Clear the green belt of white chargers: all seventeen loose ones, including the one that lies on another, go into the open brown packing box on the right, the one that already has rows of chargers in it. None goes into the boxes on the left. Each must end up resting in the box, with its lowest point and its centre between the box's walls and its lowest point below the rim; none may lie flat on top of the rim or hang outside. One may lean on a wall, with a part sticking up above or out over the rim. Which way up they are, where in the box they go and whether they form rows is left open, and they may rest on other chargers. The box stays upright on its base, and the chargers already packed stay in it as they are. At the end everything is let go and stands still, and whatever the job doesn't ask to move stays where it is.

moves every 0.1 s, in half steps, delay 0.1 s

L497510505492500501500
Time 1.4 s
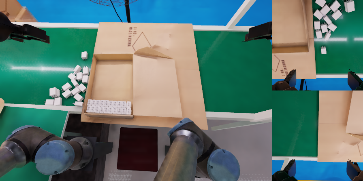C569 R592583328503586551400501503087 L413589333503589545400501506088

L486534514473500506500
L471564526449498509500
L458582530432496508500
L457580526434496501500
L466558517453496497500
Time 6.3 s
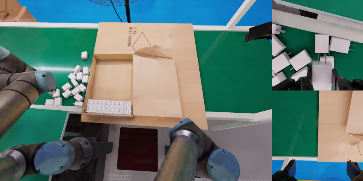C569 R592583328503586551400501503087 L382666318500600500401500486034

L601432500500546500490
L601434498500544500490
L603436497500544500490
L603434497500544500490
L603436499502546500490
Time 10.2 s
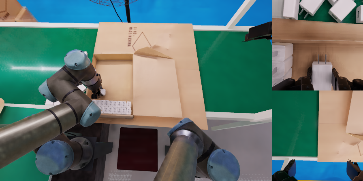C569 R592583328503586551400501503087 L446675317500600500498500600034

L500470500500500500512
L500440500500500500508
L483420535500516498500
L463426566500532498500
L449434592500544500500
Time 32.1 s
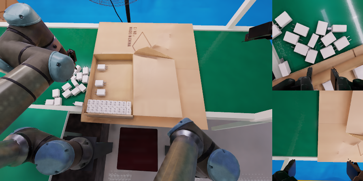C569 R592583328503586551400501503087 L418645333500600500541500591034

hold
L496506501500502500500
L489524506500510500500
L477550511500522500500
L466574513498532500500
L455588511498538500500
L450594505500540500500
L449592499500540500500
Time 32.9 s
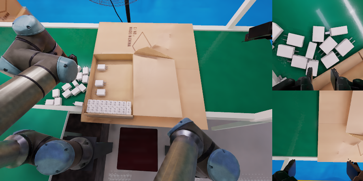C569 R592583328503586551400501503087 L411659335500600500559500581034

L455582494500536500500
L462564491498530500500
L475542492500520500500
L487518496500508500500
L496506499
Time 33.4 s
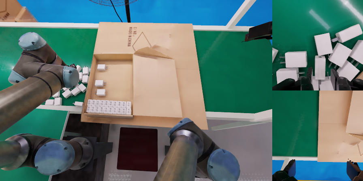C569 R592583328503586551400501503087 L403674334500600500576500565034

hold
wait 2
L500512500
L500524500
L500534500
L500534500
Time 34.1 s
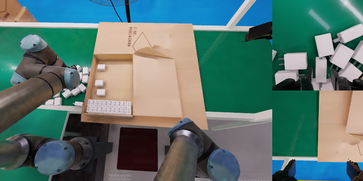C569 R592583328503586551400501503087 L402676334500600500576500565034

L500526500
L500514500
hold
hold
hold
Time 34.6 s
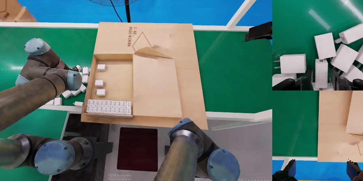C569 R592583328503586551400501503087 L402680334500600500576500565034

L500500500500500500466
L500500500500500500466
L500500500500500500467
L500500500500500500478
L500470500500500500478
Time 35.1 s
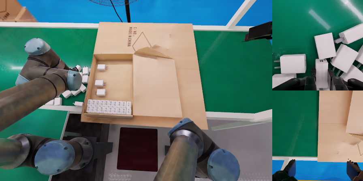C569 R592583328503586551400501503087 L402680334500600500576500565022

L500440500500500500478
L527408508500484500490
L555400514500468500490
L586402524500456500490
L595410527500454500490
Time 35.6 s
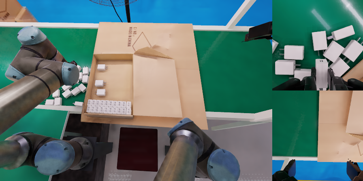C569 R592583328503586551400501503087 L408665336500600500568500574022

L605422529500454500490
L605424529502454500490
L609426529502456500490
L609426529500456500490
L569454518500472500490
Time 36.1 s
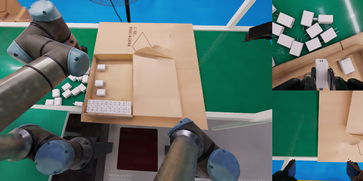C569 R592583328503586551400501503087 L431648342500600500537500593022

L531480508500488500490
L500500500
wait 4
L502514502500496500490
L511554506500482500490
L520602509500466500490
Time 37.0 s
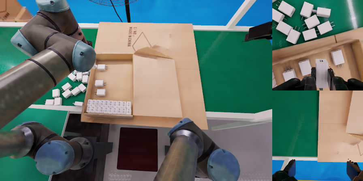C569 R592583328503586551400501503087 L438645344500600500527500596022

L521630507500456500490
L516624500500460500490
L510590497498470500490
L505544495498486500490
L502512498
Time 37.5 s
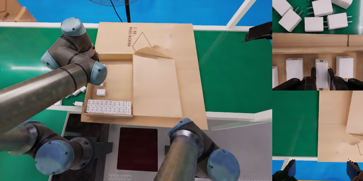C569 R592583328503586551400501503087 L442668345500600500500500600022

hold
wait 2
L500512500
L500524500
L500526500
L500514498
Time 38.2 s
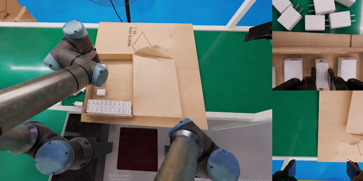C569 R592583328503586551400501503087 L442671345500600500500500600022

L500504500
L500502500500500500514
L500502500500500500509
L500472500500500500509
L500442498
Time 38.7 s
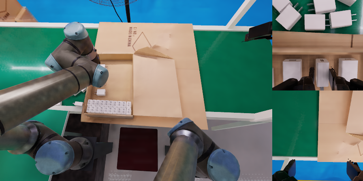C569 R592583328503586551400501503087 L442672345500600500500500600030

L473420484500484500500
L447426465500468500500
L422434453500454500515
L420438449500454500515
L447462467500470500514
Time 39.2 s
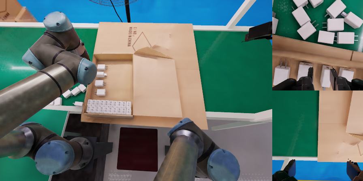C569 R592583328503586551400501503087 L432657339500600500480500598037

L476484485502486500500
hold
hold
hold
hold
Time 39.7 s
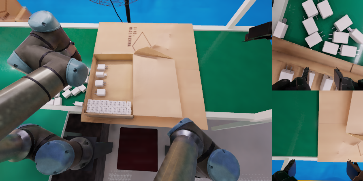C569 R592583328503586551400501503087 L427654336500600500471500596046

L487514496500492500500
L455552482500472500500
L413596460500448500500
L390622437500434500500
L394614426500434500500
L427580442500452500500
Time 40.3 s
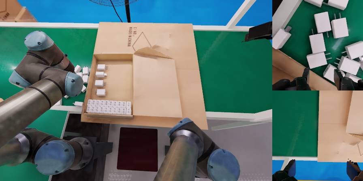C569 R592583328503586551400501503087 L413670328500600500443500582046

L465538471498476500500
L491510493
hold
hold
hold
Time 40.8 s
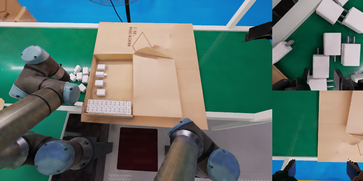C569 R592583328503586551400501503087 L406677323500600500431500572046

L500512498
L500524498
L500534498
L500534500
L500534500
L500526500
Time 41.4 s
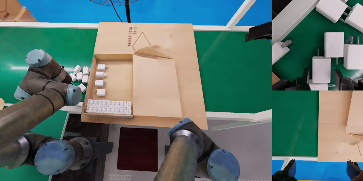C569 R592583328503586551400501503087 L406683323500600500431500572046

L500514498
L500504498
L500502498500500500460
L500500500502500500460
L500500500500500500460
